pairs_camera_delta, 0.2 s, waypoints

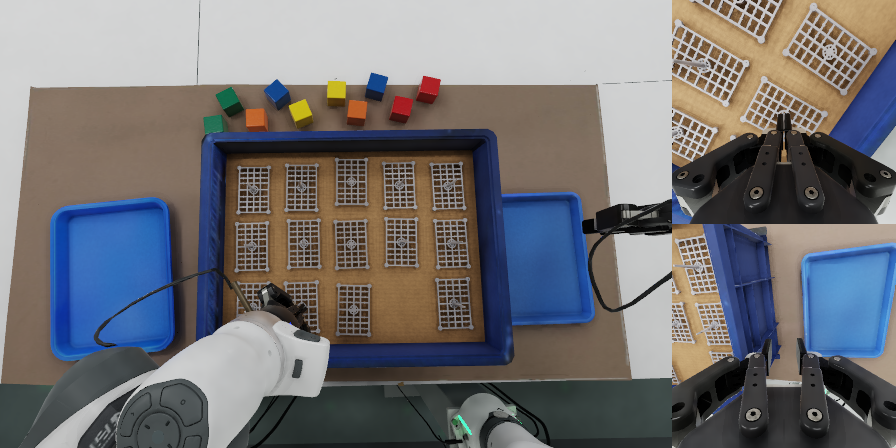R 401 5 497, -20 14 97, 98 8 19, 30. L -65 151 571, 17 1 99, 52 85 -10, 4. Camera 868, 0 -12 -99

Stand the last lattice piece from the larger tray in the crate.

R: position x=+0 y=+0 z=+0 grip=+1 | L: position x=+2 y=-2 z=+3 rotation rx=-0.1 ry=+0.4 rz=+0.8 grip=-4
